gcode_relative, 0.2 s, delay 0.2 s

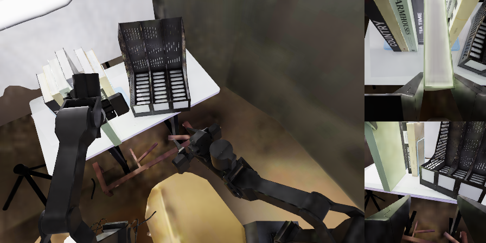R 307 65 163, 70 67 -25, 69 -72 -1, 57. L 347 332 232, 53 33 -78, 52 -85 0, 26. Camera 1 49 798, 49 3 -87, 1 -100 -2

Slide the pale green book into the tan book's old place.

T1 G91 G1 X0.0 Y0.0 Z0.0 A0.0 B0.0 C0.0 S56.1
T2 G91 G1 X0.7 Y2.1 Z0.4 A0.0 B0.1 C-0.2 S0.0
